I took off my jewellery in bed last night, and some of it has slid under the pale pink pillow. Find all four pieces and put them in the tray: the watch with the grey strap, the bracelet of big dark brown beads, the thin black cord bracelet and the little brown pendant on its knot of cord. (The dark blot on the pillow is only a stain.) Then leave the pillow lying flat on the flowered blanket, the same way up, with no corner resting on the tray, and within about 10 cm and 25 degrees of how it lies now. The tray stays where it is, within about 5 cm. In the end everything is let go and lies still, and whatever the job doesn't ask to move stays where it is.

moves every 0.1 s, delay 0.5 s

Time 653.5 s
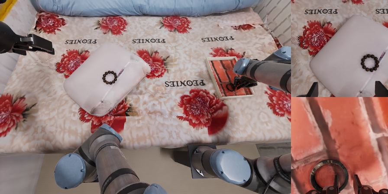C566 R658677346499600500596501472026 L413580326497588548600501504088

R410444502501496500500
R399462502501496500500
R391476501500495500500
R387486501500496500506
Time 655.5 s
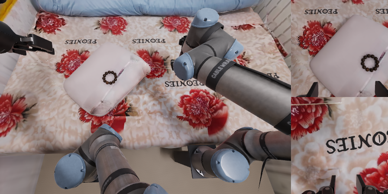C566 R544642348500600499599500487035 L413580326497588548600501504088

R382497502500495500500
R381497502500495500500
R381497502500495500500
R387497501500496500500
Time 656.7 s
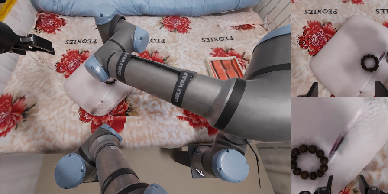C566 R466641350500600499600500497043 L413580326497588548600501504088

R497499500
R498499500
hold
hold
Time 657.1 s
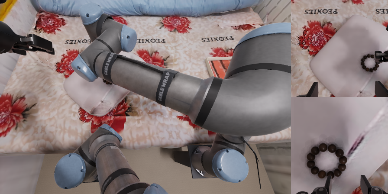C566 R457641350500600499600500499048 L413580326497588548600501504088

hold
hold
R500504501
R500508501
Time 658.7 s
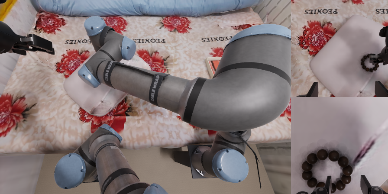C566 R456653351500600499600500499048 L413580326497588548600501504088

R502504500501500500460
R502502500
R501501500500500500463
R501500500500500500479
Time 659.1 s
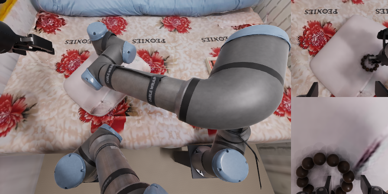C566 R456658351500600499600500499048 L413580326497588548600501504088

R501500500500500500479
R501500500500500500479
R501495500
R501491500
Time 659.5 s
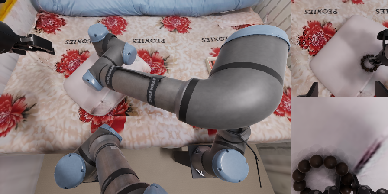C566 R457659351500600500600500499021 L413580326497588548600501504088

R509477501
R515465502
R535455504
R554450505
R576458507499502500490
R594469507499503500490
R606482508498504500490
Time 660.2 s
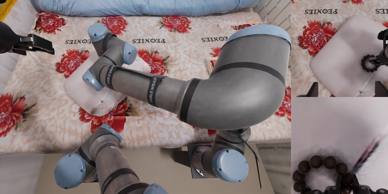C566 R458656351500600500600500499021 L413580326497588548600501504088

R613493507498505501490
R617501507498505501490
R618506507498505501490
R619508508498505501490
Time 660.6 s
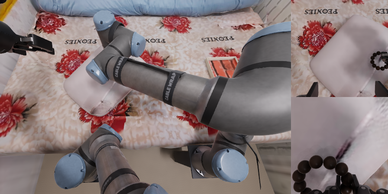C566 R468646352500600500600500498021 L413580326497588548600501504088

R619509508498505501490
R619510508498505501490 L507505501500501502500
R619510507498505501490 L513510502499502505500
R619510507498505501490 L531524504498505511500
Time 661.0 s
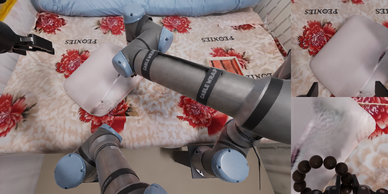C566 R495644355500600498600500495021 L413580326497588548600501504088

R619510507498505501490 L547535506497508516500
R620510507498505501490 L564548508496510522500
R620510507498505502490 L577556510496512526500
R620510507498505502490 L585562511496514529500
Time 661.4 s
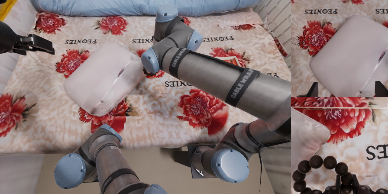C566 R523646358499600497600501490021 L413580326497588548600501504088

R619510507498506502490 L590565512496514531500
R619510506498506501490 L593566512496515532500
R619511506498506501490 L594567512496515532500
R619511507498505501490 L595567511496516533500
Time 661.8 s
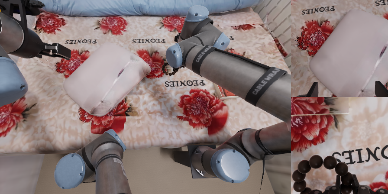C566 R555649360498600495599501486021 L425589328487589545599516497088

R620510507498505501490 L596568511496516533500
R620511508498505501490 L595569511496516533500
R620512507498505501490 L594570511496516533500
R615518507498505501490 L587573511497515532500
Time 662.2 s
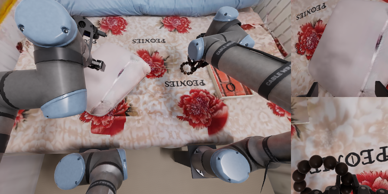C566 R580651362497600494598502482021 L444603331473586543592537485088

R610524506498505501490 L579576511498514531500
R593538505498504501490 L563580509501511527500
R578549504499503501490 L549582508504508524500
R556555503 L531583507506505519500
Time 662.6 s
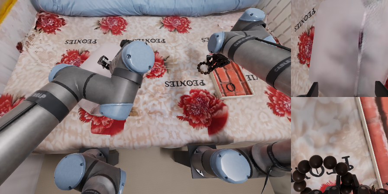C566 R609653365496600492597503477020 L466620334456578543576558472088

R539557502 L517583506508503516500
R524549502 L506575505508501512500
R514541500 L499567504507501510500
R508530499 L496550504505500506500
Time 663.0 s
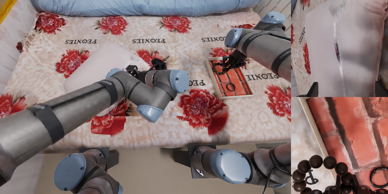C566 R634659367494599491596503474020 L485638337442566548555575463088

R504522499 L495536503503500504500
R503514499499500500522 L496522502
R502508499499500500522 L497513501
R501505499499500500522 L498507501
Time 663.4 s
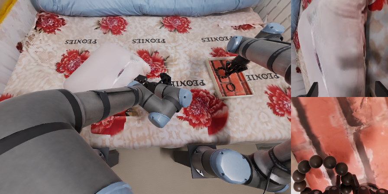C566 R646673368494599491596503472020 L491659339435554553542584466088

R501502499500500500522 L499503501
R501501499500500500520
hold
hold
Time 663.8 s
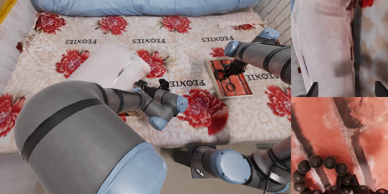C566 R647678368494599490596503472020 L490668340433550555539586468088

hold
L498501502
L496502503501500501500
L492504507502500502500
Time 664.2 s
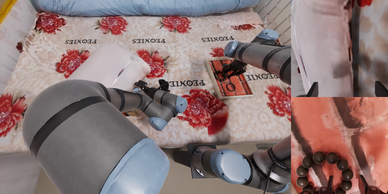C566 R647678368494599490596503472042 L490668340433550555539587468088

L488506510503500503500
L483507513503500504500
L480507515503500504500
L479506516502500503500
L478506517
L478504517
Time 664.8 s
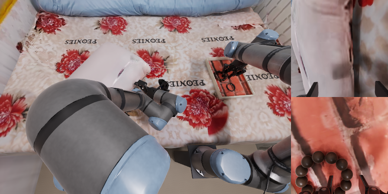C566 R647678367494599490596503472043 L488669341432549555538587469088

L479503517
L479502516
L480501516
L480501515
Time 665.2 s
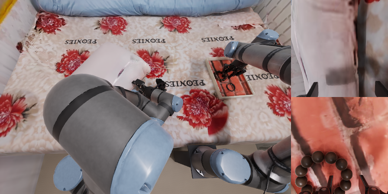C566 R647678367494599490596503472043 L484670345431546556535589471088

L481500515
L482498513
L484496512
L487490510
